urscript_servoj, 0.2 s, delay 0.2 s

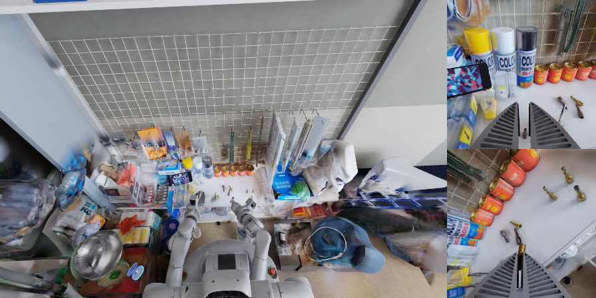R joints -64 25 3 -125 54 -57 -42, 550 -54 51, 73 26 -63, -37 -62 -69, 5. L joints 64 7 7 -138 -10 61 6, 574 143 122, 87 -14 -47, -16 -99 0, 16. Camera -51 -10 1281, 65 0 -76, -4 -100 -3
servoj([-1.1100, 0.4310, 0.0551, -2.1875, 0.9377, -0.9922, -0.7307]) # right
rq_move(244) # right
servoj([1.1108, 0.1283, 0.1296, -2.4123, -0.1734, 1.0685, 0.1054]) # left
rq_move(220) # left

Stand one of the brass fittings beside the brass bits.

servoj([-1.2844, 0.4472, -0.0363, -2.2292, 1.3519, -0.2833, -0.9577]) # right
rq_move(255) # right
rq_move(216) # left
